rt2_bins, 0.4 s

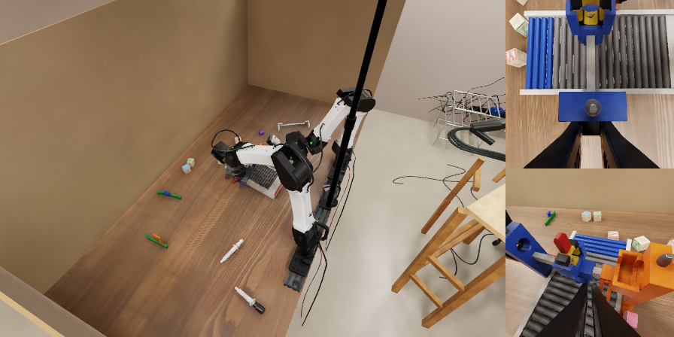R 318 -44 128, 88 28 -38, 27 -96 -7, 6. L 359 82 120, 11 -51 -85, -98 7 -17, 16. Camera -65 832 1046, 31 -62 -72, -90 -44 0

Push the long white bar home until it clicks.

0 128 128 128 128 128 128 242 128 128 128 128 129 128 255
